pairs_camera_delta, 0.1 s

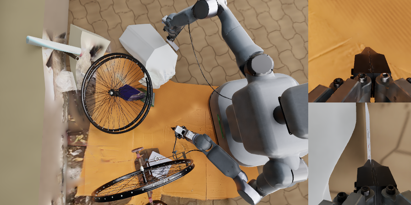R 141 -469 1536, 8 12 99, 77 -64 2, 1. L 128 184 1439, -56 -18 80, 49 -86 15, 0. Camera 1532, 0 -17 -98

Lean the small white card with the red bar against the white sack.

R: position x=-1 y=+0 z=+4 rotation rx=+0.1 ry=-0.1 rz=+0.2 grip=-1 | L: position x=+0 y=+0 z=+0 rotation rx=+0.0 ry=-0.1 rz=+0.1
